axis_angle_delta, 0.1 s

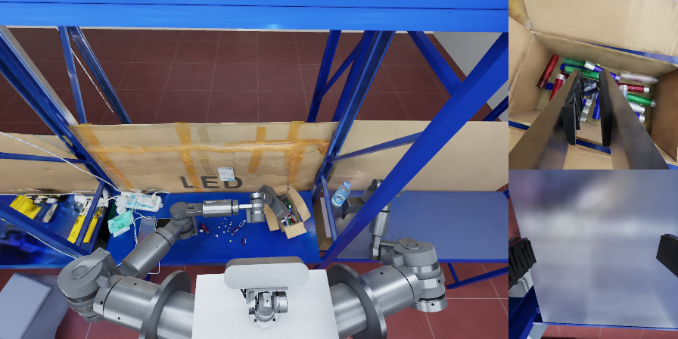R 408 -523 75, -2 1 -100, 2 -100 -1, 96. L 471 -164 116, 27 -52 -81, -88 -47 0, 11. Camera -128 36 1299, 57 -4 -82, -4 -100 1

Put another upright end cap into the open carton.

left position: -0.1 0.0 -1.3; rotation: 0.83 -0.21 -0.51 0.1; gripper: 1.0
